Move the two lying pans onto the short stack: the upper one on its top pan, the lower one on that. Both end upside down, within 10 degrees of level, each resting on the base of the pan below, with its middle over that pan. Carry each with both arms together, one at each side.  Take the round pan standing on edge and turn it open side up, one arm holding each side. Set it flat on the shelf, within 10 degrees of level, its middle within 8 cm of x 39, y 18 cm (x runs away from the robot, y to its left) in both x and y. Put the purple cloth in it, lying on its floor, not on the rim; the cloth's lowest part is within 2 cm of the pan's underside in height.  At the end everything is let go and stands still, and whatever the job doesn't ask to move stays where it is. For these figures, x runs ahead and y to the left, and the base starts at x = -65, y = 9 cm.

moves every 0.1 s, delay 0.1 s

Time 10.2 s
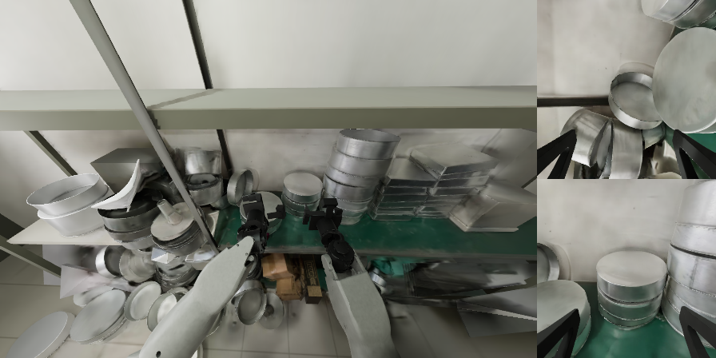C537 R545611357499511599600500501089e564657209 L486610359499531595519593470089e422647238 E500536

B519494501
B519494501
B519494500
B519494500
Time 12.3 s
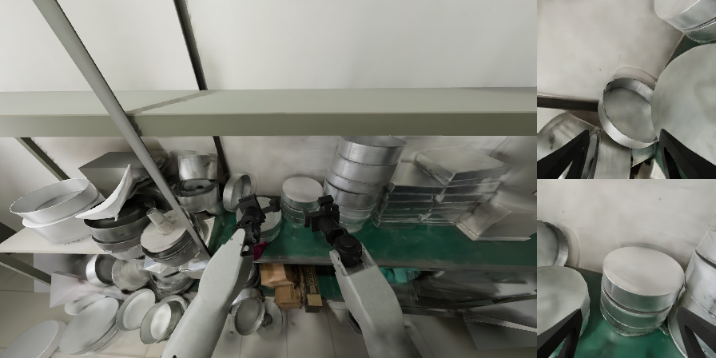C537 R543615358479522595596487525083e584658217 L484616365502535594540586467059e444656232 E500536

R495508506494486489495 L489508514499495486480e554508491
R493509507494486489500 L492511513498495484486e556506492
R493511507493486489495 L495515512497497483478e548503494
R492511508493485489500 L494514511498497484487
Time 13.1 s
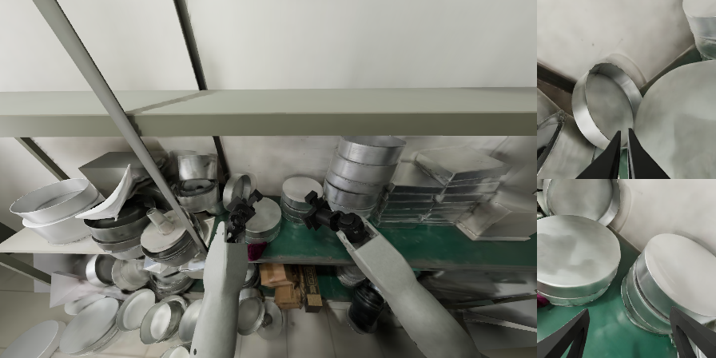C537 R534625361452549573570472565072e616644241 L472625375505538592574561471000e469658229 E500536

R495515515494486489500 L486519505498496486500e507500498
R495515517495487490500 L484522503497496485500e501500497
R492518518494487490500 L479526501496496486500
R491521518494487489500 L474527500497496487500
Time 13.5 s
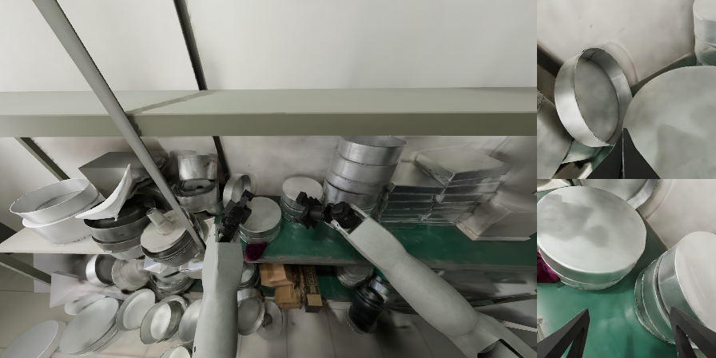C537 R530634364446563556551471581072e625634255 L465632376509540591586543473000e473657229 E500536

R490521521494487490500e504472541 L477529497497496487500e498501492
R490519521495488491500e499475538 L484527495497498488500e492502491
R494514519496491493500e497481530 L487523495497499492500
R496509517498494495500 L483519495497498495500
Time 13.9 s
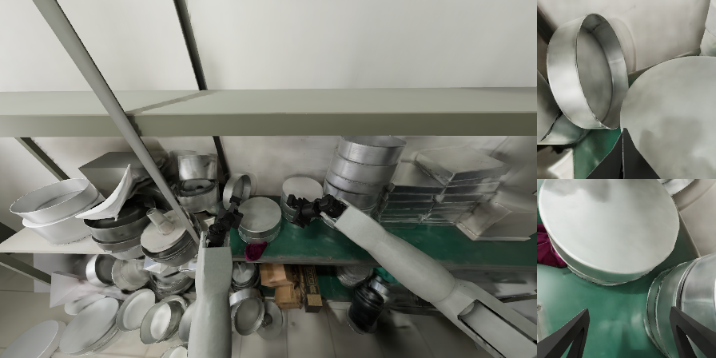C537 R525644369446573541533474591072e626626267 L457642375512541590593527475000e472658227 E500536

R495508512498496496500 L489515496498499496500
R494509509498496497500 L493512497499499496500e487502493
R492508505498496498500 L496511497499500497500e484502493
R495505506499498498500 L493511496498500499500
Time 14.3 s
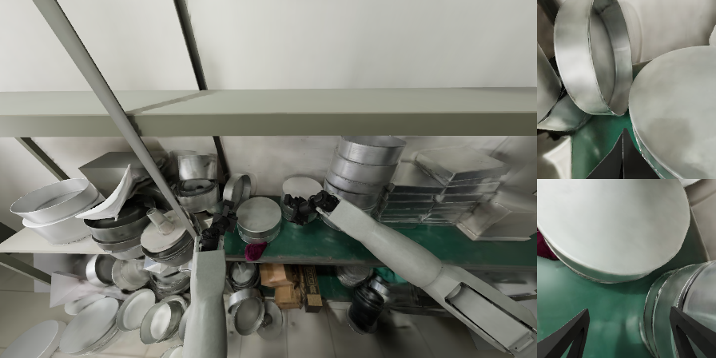C537 R523647373446576536527475593072e624623273 L456646374515541590595520475000e471658225 E500536

R498503505 L490507497
R497503504499498499500 L495506498499499499500
R496505502498497499500 L497506498500499498500e490501495
R496505504499498499500 L496508498499499498500e488501494
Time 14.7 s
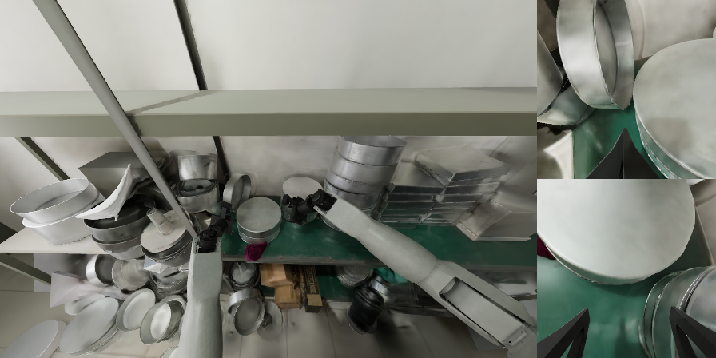C537 R522649374447578533524476594072e623622275 L452648374514542590596518477000e468659224 E500536

R496504505499498499500 L493510496498499499500
R497503502 L494506498
R499501501 L498503499
hold
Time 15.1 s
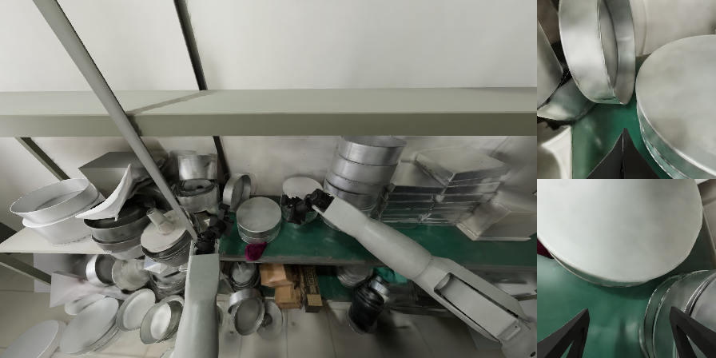C537 R521650375447578532522477595072e622621276 L450650373514543589596517477000e465659223 E500536

hold
hold
R499504501 L502505501
R499508502 L504509503
R496517503 L504517507
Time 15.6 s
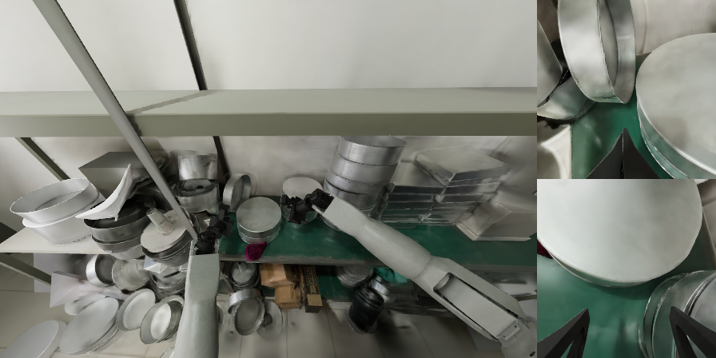C537 R521651375447578532522476595072e621622277 L450652373514544589596517477000e465659223 E500536

R493524503 L504522511e494500504
R489524503 L505522512e492500505
R487524501 L506518512
R485516500 L505508510500501501500
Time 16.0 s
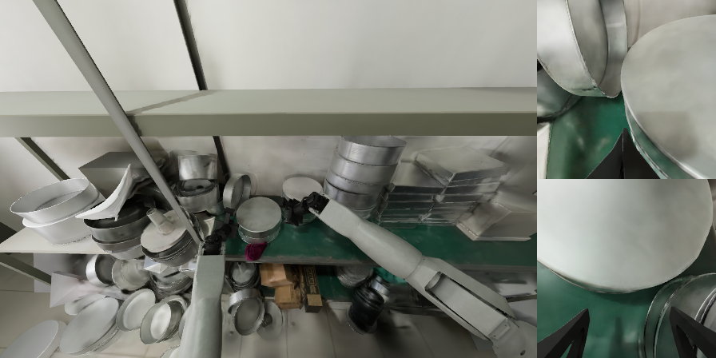C537 R518658377447579532522476595072e617624277 L454662377515545588596516476000e465659223 E500536

R483509499499499500500 L511502507
R484502497499498501500 L514498504501502499500
R487500496499498502500 L516498502501504497500e492500501
R486498493499497503500 L520498501500506496500e490500500
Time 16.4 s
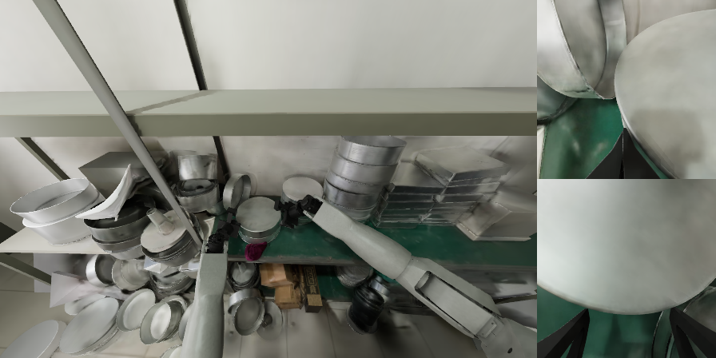C537 R515661378447579532521476595072e614625278 L455663378514544589596515477000e464659224 E500536

R481497490499496504500 L527498500500508496500
R480497488498496504500 L523498500500506496500
R477496487498495504500 L528498499500507495500
R474495486498495505500 L533497499500508494500e497500501
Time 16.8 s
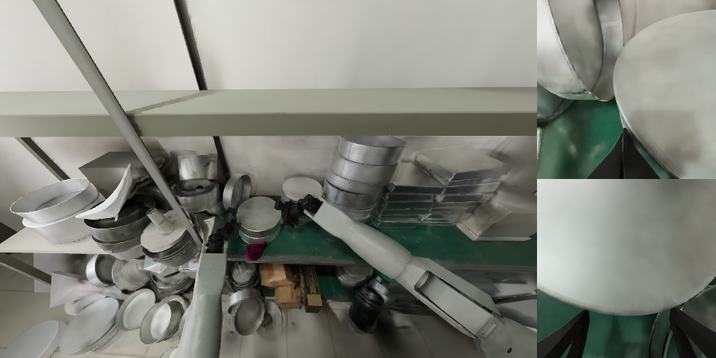C537 R515661378447579532522476595072e614625278 L456663378516544588595515475000e461659224 E500536

R472494485498494505500 L536498499500509494500e496500501
R470494483498494506500 L537498498500510494500
R469494482498493506500 L536497498500509494500
R468493481497493506500 L539497498500510493500
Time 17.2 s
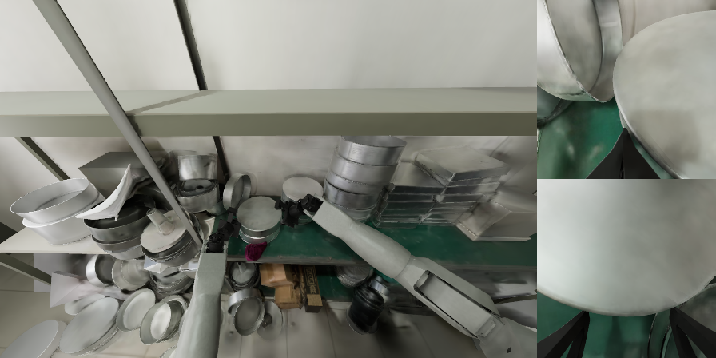C537 R515661379447579532523476594072e613625278 L456663379517544588596515474000e460659224 E500536

R466492480497493506500 L542498497500511493500
R464492479497492507500 L545497497500511492500
R463492478497492507500 L546497497500511492500
R463492478497492507500 L546497497500511492500e500500501
R463491478497492507500 L545498496500511492500e500500501
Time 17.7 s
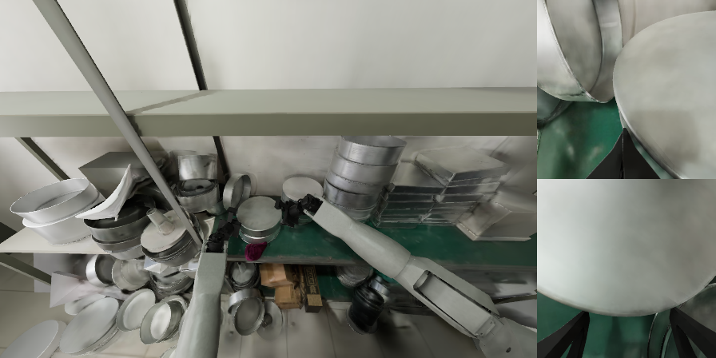C537 R516661379448579532523476594072e613625278 L456663379517544588596514475000e459658225 E500536

R463492478497492507500 L545498496499512493500
R463492478497492507500 L545498495499512493500
R463492478497492507500 L545497495499512493500
R463492478497492507500 L545498495500512493500
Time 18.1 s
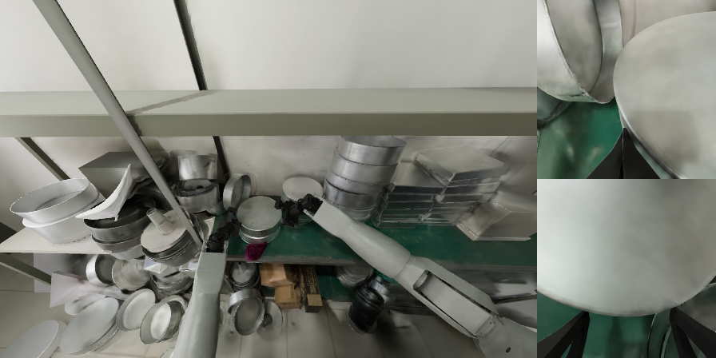C537 R515661379448579532523476594072e613625278 L456663379517544588596514475000e458658225 E500536

R464492478497492507500 L545498495500512492500
R463492478497492507500 L545497495500512492500
R463491477497492507500 L545497495499512492500
R463491478497492507500 L546497494499512492500
R464489478497492507500 L546495494499512492500
R464486477498492507500 L545493495499512492500
R464479477498493508500 L545486496500513492500
R464472477498493508500 L546478497500514492500
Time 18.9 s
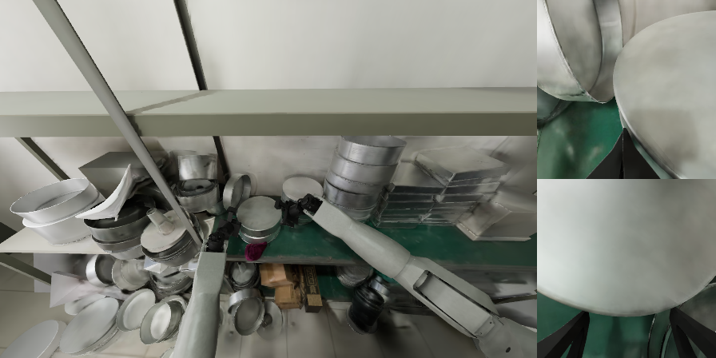C537 R515660379448579532523477594072e613625278 L456663379517545588596514474000e457658225 E500536

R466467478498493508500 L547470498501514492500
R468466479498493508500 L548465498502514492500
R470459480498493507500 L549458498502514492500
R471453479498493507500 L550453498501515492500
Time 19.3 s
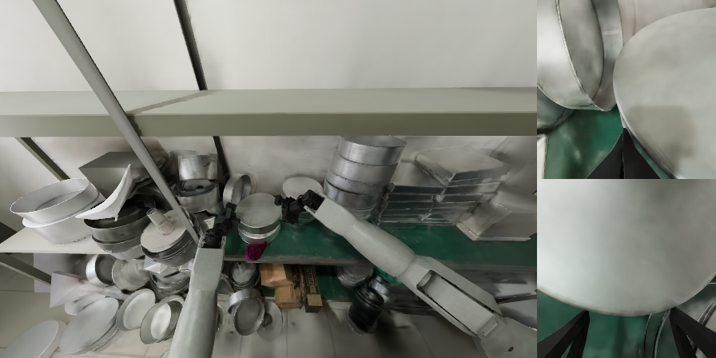C537 R513650377445577531524478595072e614623280 L460654379524545586594511468000e456658228 E500536

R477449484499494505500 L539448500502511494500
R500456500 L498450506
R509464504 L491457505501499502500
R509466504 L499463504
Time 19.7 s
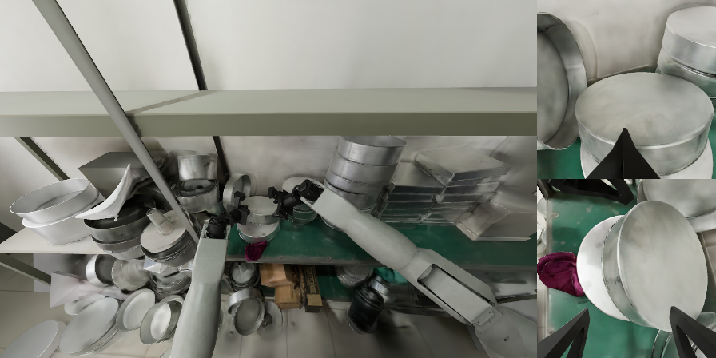C537 R505632371440575528520480596072e611619281 L470635379537543583590505457000e452656234 E500536

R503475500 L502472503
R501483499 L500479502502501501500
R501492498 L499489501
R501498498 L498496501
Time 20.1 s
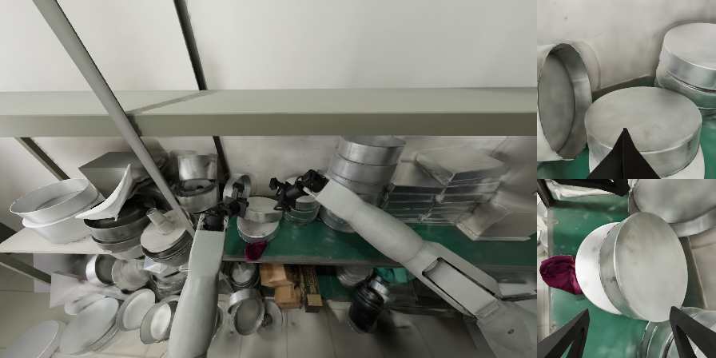C537 R507625372440575527518480596072e615616286 L473628379537542583590506457000e454656238 E500536

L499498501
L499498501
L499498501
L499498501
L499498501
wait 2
